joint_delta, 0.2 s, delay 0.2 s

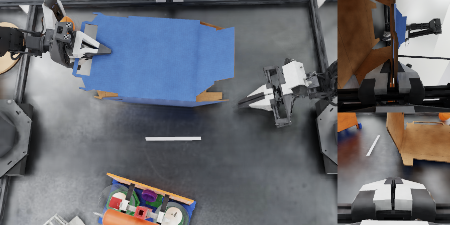R joints -52 25 73 -55 -70 -7, 88 -183 29, -9 91 -39, 100 10 -1, 0. L joints 65 11 58 -106 75 69, 189 160 131, -7 -99 -14, -1 -14 99, 2. Camera -173 -7 781, 30 2 -95, 0 -100 -2

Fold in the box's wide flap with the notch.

R487509481485506507500 L507514487507502500498
